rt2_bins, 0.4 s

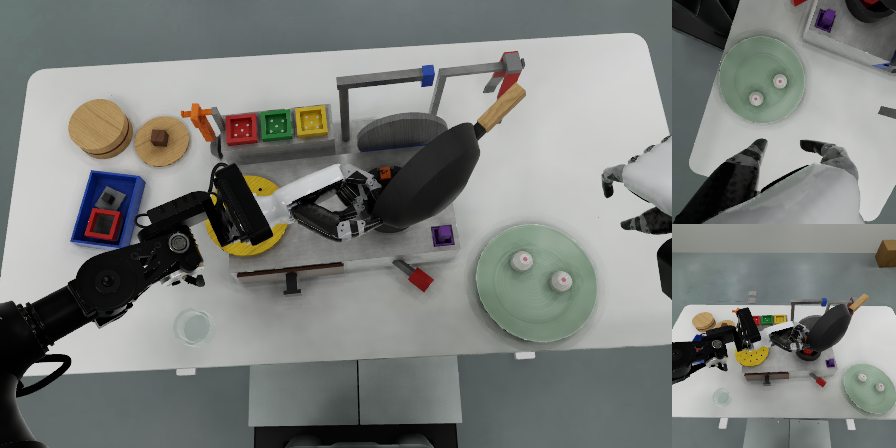R 350 -332 212, 3 16 -99, 93 36 9, 32, tips -1 122 194, 0 174 211, -15 120 160, -37 126 155, -58 132 150. L 351 -48 224, -44 -89 5, 89 -45 -4, 2, tips 6 115 199, 7 154 211, 18 115 159, 40 119 155, 62 123 151. Camera 146 -8 861, 30 2 -95, -5 -100 -4

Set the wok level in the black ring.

0 128 128 129 128 128 128 154 128 128 128 128 129 128 128 128 128 128 128 128 128 128 128 140 139 109 174 46 103 255 128 128 128 128 128 128 128 128 128 128 128 128 128 128 128
